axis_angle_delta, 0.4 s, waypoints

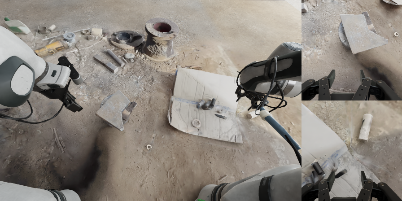R 412 -521 145, 3 -9 -100, -83 -55 2, 63. L 354 265 239, 15 -19 -97, -79 -62 0, 62. Camera -5 -1 769, 58 -6 -81, -4 -100 5

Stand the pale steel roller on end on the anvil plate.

right position: 0.8 -9.6 -3.8; rotation: -0.81 -0.46 -0.37 25.3; gripper: 6.3
